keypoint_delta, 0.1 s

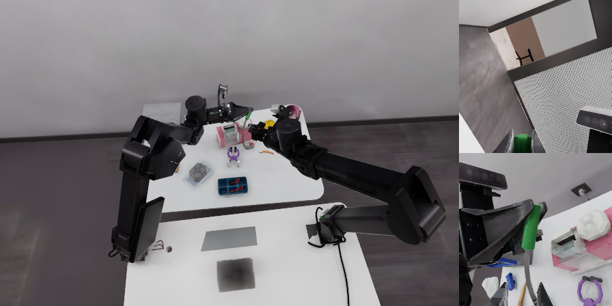R 65 693 451, -56 41 72, 68 72 12, 21. L 56 696 524, 99 -5 16, 1 -93 -36, 12. Camera 931, -1 89 46, 100 2 0

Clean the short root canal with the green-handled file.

R485509517499492502504501502 L500500500500511504500489496
